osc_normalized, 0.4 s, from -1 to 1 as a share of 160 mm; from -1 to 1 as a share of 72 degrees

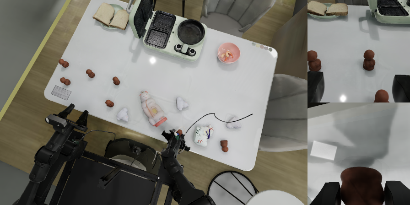R 243 -189 35, 59 -11 -80, 22 98 2, 36. L 179 287 201, 95 -2 -31, -2 -100 0, 56. Camera 177 -74 944, 20 7 -98, 34 -94 0

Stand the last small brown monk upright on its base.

[-0.039, 0.011, 0.094, -0.002, 0.001, -0.004, -0.33, 0.000, 0.000, 0.000, 0.000, 0.000, 0.000, -0.35]
